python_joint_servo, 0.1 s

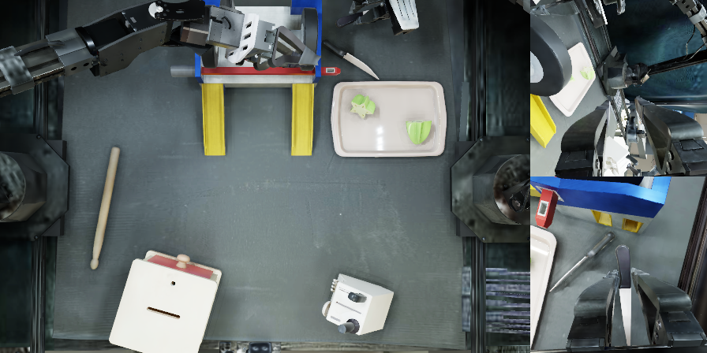R joints -64 19 16 41 55 -104, 324 -179 61, -15 51 -85, 96 29 1, 13. L joints 34 15 13 -97 35 31, 192 -69 215, -9 -95 -31, -19 -29 94, 28. Camera -1 1 854, 3 -1 -100, 1 -100 1
right.servo_j([-1.120, 0.328, 0.278, 0.713, 0.968, -1.807])
right.gripper.move(0.013)
left.servo_j([0.586, 0.259, 0.234, -1.686, 0.617, 0.549])
left.gripper.move(0.028)

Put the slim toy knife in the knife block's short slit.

right.gripper.move(0.000)
left.servo_j([0.575, 0.258, 0.224, -1.685, 0.621, 0.555])
